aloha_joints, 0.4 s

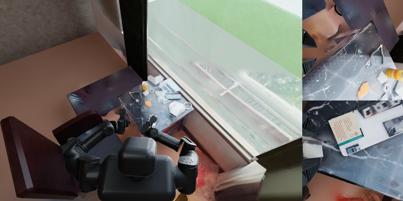R joints -39 -20 71 -89 -118 -5 -83, 412 -52 15, 18 -12 -98, -54 -84 0, 47. L joints -28 42 -44 -113 91 39 65, 490 149 133, 64 -3 -77, -5 -100 0, 19. Camera -100 -40 1354, 54 -1 -84, 2 -100 3
[-0.489, 0.733, -0.769, -1.978, 1.582, 0.683, 1.134, 0.20, -0.678, -0.354, 1.234, -1.546, -2.062, -0.087, -1.453, 0.50]

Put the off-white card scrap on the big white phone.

[-0.489, 0.733, -0.769, -1.978, 1.582, 0.683, 1.134, 0.20, -0.677, -0.354, 1.234, -1.546, -2.060, -0.088, -1.453, 0.21]
